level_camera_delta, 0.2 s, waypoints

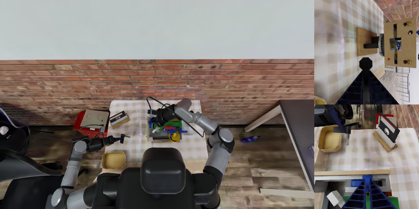R -43 1026 385, -73 69 -3, -2 2 100, 7. L -247 1117 291, 78 47 40, 52 -85 -1, 10. Camera 1296, 0 89 45, 100 0 0

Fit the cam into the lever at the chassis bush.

R500488499500500500493 L500500500500500500493
